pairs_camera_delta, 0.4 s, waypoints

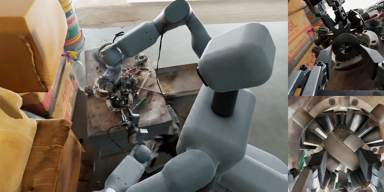R -152 -9 1123, 0 61 79, -92 -31 24, 44. L -108 74 1052, -32 -68 65, 86 8 51, 42. Camera 1016, 0 -61 -79

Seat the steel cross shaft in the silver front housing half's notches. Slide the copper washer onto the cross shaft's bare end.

R: position x=+0 y=+0 z=+0 rotation rx=+0.1 ry=+0.0 rz=+0.1 grip=-44 | L: position x=-5 y=-6 z=+9 rotation rx=+4.4 ry=-1.3 rz=-1.3 grip=-7
